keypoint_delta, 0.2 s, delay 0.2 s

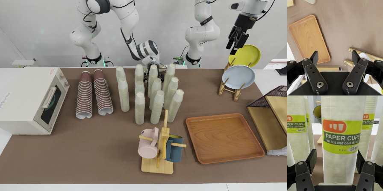R 76 675 574, -4 0 -100, -100 -1 4, 67. L 446 436 606, -8 97 -24, 20 25 95, 76. Camera 797, 2 81 59, 100 -2 0

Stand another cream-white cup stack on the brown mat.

R501482586493522501502531503 L500500500501501504499499496
